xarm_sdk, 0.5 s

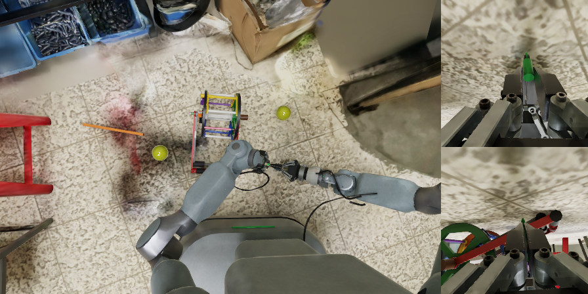R 260 -111 58, 21 81 -55, -97 26 1, 3. L 263 -93 83, -14 -55 -83, 97 -25 1, 13. Camera 293 200 1105, 5 -9 -100, -1 -100 9
right.set_servo_cartesian([260.1, -110.8, 58.4, 179.4, 56.6, -105.5])
right.set_gripper_position(24)
left.set_servo_cartesian([263.3, -93.3, 83.3, 179.6, 34.3, 75.3])
left.set_gripper_position(106)

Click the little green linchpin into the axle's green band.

right.set_servo_cartesian([259.4, -110.8, 58.3, 179.4, 56.6, -105.4])
right.set_gripper_position(118)
left.set_servo_cartesian([263.7, -93.7, 82.9, 179.5, 34.3, 75.3])
left.set_gripper_position(0)
